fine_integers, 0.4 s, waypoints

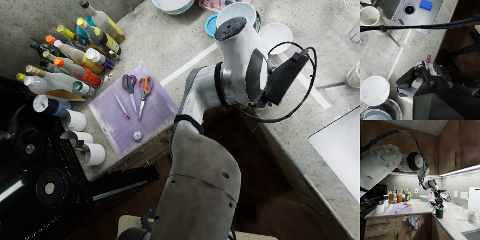R 625 -316 134, -23 -37 -90, -85 53 0, 32. Camera 450 -201 852, 14 26 -96, 3 -97 -26
62502,-31644,13406,13167,-23940,3081,3174

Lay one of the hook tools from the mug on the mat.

62159,-32452,12881,13391,-23806,3055,3161
